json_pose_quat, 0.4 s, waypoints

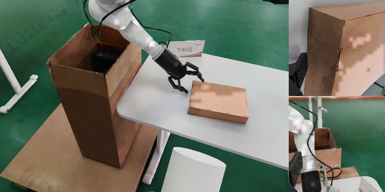R 388 -47 493, 21 97 -11, 98 -20 5, 97. L 360 70 52, 7 -77 -63, 23 -60 76, 91. Camera -421 16 756, 65 26 -71, 37 -93 0
{"right": {"position": [0.388, -0.047, 0.493], "rotation": [0.406, -0.566, -0.483, -0.531], "gripper": 0.097}, "left": {"position": [0.360, 0.070, 0.052], "rotation": [0.429, 0.895, 0.120, -0.019], "gripper": 0.091}}

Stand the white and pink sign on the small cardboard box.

{"left": {"position": [0.359, 0.093, 0.096], "rotation": [0.412, 0.907, 0.087, -0.002], "gripper": 0.092}}
